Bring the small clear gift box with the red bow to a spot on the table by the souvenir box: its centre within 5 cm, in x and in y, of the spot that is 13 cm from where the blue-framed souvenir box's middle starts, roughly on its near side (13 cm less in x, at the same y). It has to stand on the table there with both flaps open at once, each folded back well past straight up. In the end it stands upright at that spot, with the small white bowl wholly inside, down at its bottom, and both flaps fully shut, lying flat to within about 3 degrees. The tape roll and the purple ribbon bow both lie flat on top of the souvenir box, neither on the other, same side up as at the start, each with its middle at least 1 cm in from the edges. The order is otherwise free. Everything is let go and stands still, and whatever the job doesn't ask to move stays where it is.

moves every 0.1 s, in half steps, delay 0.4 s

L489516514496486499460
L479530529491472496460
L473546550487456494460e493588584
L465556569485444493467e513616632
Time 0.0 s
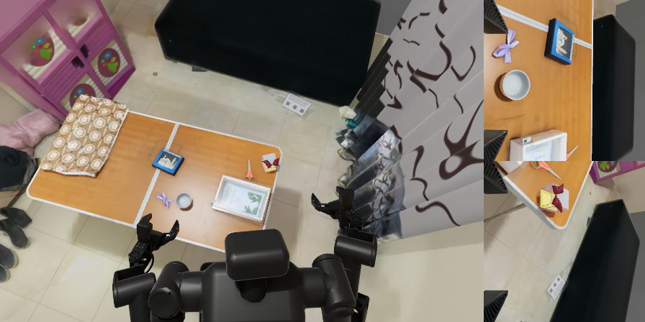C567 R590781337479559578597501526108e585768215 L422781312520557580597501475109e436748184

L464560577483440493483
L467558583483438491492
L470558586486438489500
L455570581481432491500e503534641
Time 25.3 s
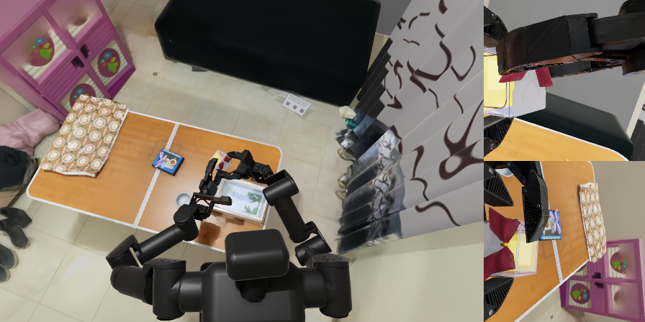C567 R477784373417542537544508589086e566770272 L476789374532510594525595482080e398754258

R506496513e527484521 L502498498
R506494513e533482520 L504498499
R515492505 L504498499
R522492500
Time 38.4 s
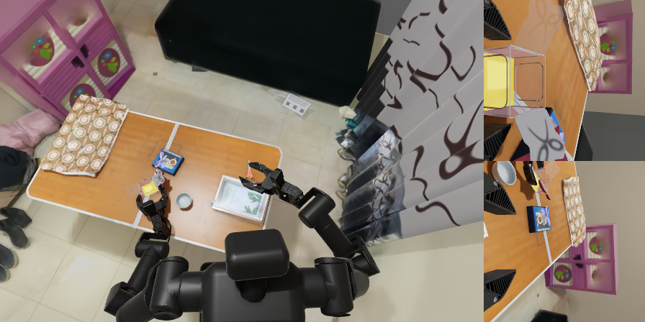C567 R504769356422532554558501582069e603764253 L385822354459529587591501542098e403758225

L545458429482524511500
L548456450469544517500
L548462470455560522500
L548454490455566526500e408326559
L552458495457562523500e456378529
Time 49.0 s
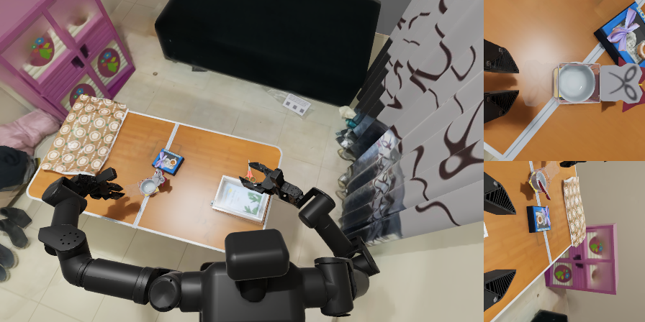C567 R504769356422532554558501582069e603764253 L359808341530594515543501410023e379708266

L524480514
L525468517500498502500
L531460518499500506500
L548458527496502509500
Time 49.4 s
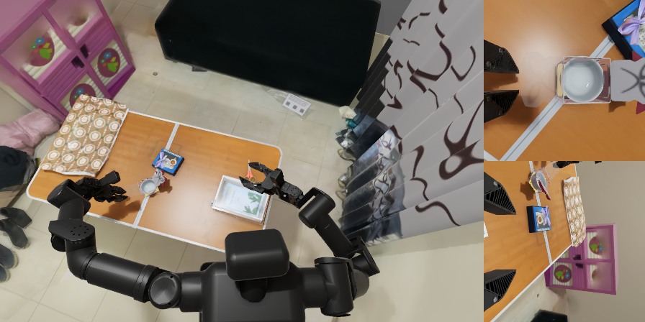C567 R504769356422532554558501582069e603764253 L363813342530594514543499410023e380709269

L561458533496500513500
L571474537495502515500
L572490539495502515500
L567512534491502519500
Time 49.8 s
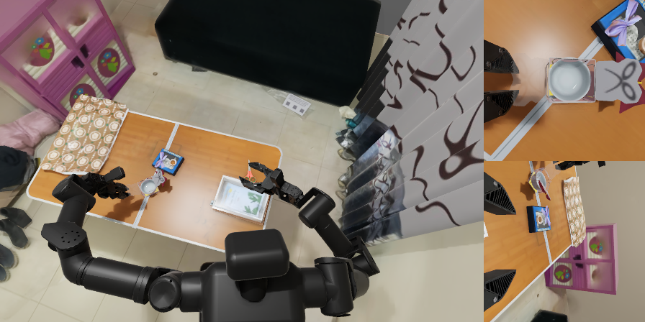C567 R504769356422532554558501582069e603764253 L368807345525596512544499410023e379705267

L560526529491502519500
L544538516491504517500
L527544507491502515500
L512534502494500509500
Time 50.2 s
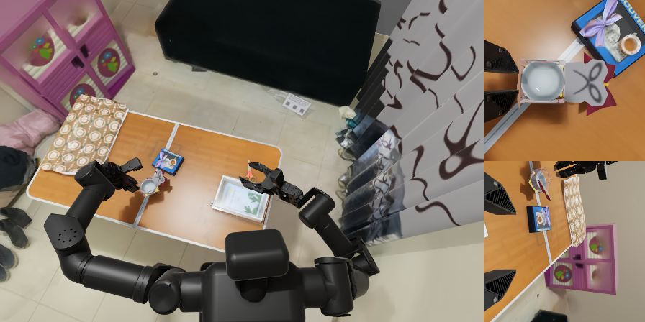C567 R504769356422532554558501582069e603764253 L380805352513599507544500410023e381702272

L504522499497500506500
L500510500497500506500
L500506500497500506500
L506484501497500508500
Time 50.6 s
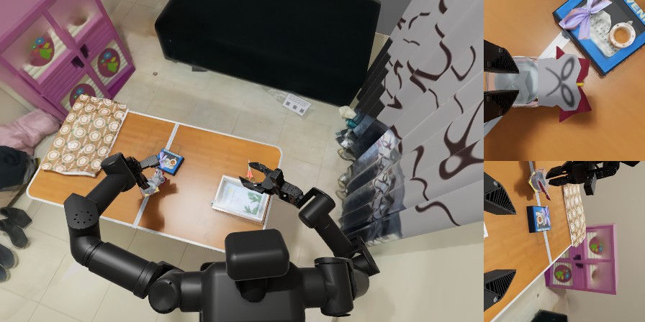C567 R504769356422532554558501582069e603764253 L387812354503600502543500410023e386702281

L512462502494500509500
L549438523494502513500
L576426542493502519500e547470557
L606446554493504519500
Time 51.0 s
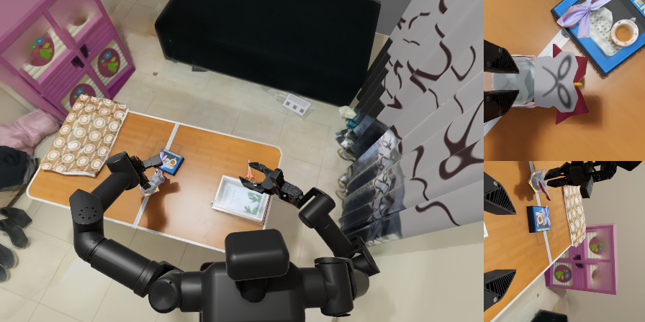C567 R504769356422532554558501582069e603764253 L386812354499600499544500410023e388701285

L619470562493504519500
L588526540490502521500
L555566524491502519500
L514574500491498515500
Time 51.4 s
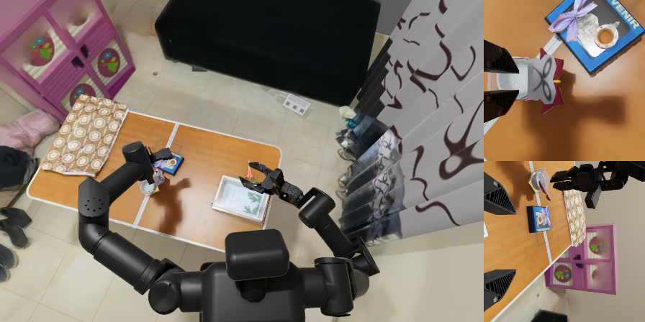C567 R504769356422532554558501582069e603764253 L399800360487599494544500410023e397698294

L499556494494500509500
L485528491
L485510491
L481492493
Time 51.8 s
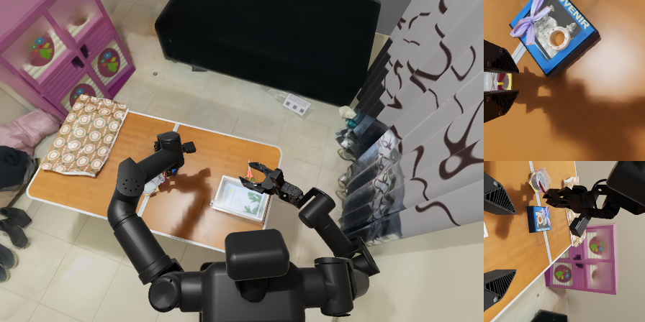C567 R504769356422532554558501582069e603764253 L412809366474596488543500410023e412702307

L477482492
L475468491503500496500
L472460489503500492500
L458460482506500491500
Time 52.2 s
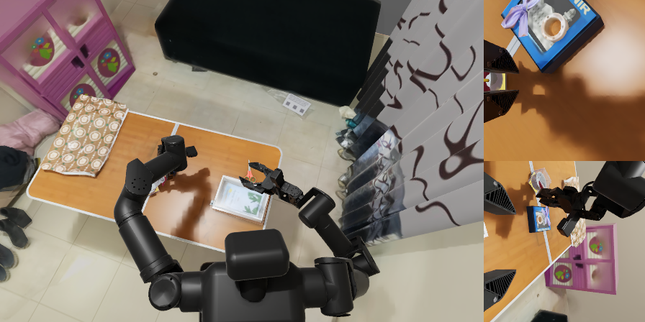C567 R504769356422532554558501582069e603764253 L408812364472595486543500410023e413705308

L447462476506500489500
L438480473507498485500
L436494470509498483500
L442516471509500483500
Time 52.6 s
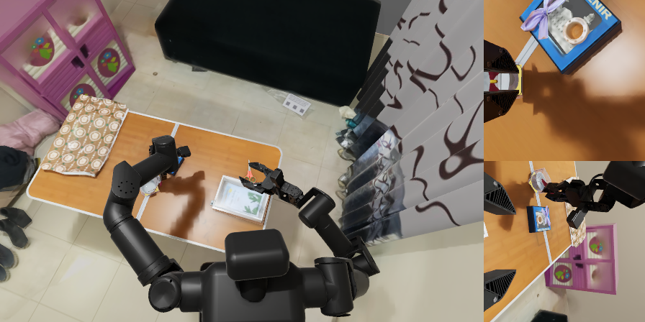C567 R504769356422532554558501582069e603764253 L402806361477597489543500410023e404700302

L453528477509500483500
L470536485507500485500
L482538489506498487500
L494530497504498489500
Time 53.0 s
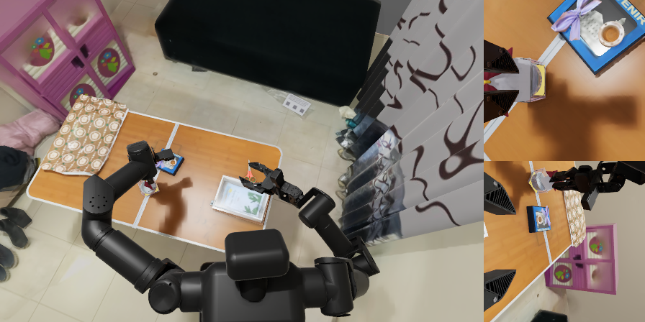C567 R504769356422532554558501582069e603764253 L390805356488599494543500410023e392698290

L498520500504498491500
L500508502503500494500
L500506498
L500496498
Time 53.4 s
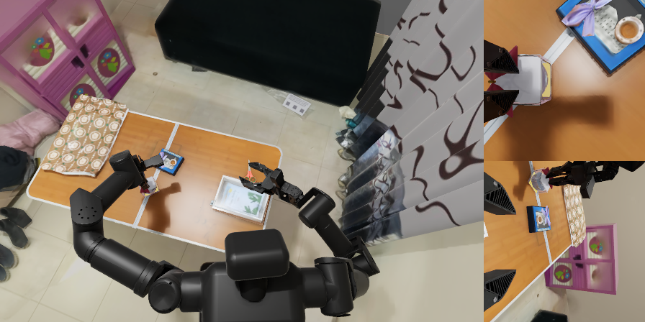C567 R504769356422532554558501582069e603764253 L385812353498600498543500410023e387701284

L501488496
L500490498
L500494502
hold
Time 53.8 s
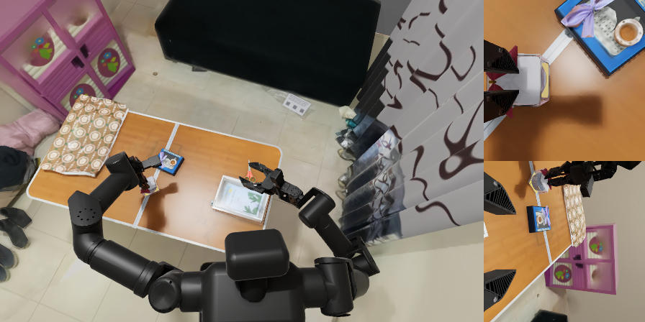C567 R504769356422532554558501582069e603764253 L385812354500600500543500410023e386702283

hold
L498474500503500496540
L496448499506500491540
L487426496508500487540
